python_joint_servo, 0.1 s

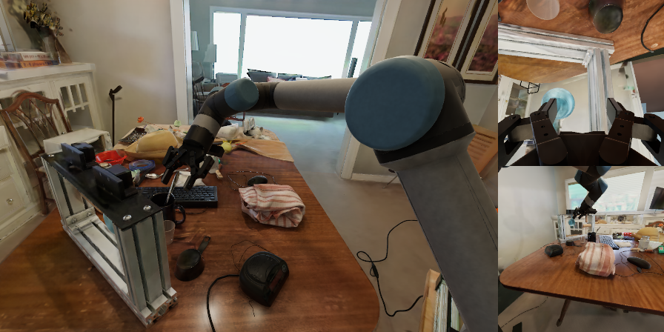R joints -190 -49 60 -73 -46 54, 713 185 236, -20 75 -63, -97 -25 2, 60. Camera 248 503 563, 54 -72 -44, -78 -63 8
arm.servo_j([-3.317, -0.859, 1.039, -1.268, -0.795, 0.950])
arm.gripper.move(0.060)

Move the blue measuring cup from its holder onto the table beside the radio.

arm.servo_j([-3.261, -0.895, 0.969, -1.352, -0.799, 1.172])
arm.gripper.move(0.074)
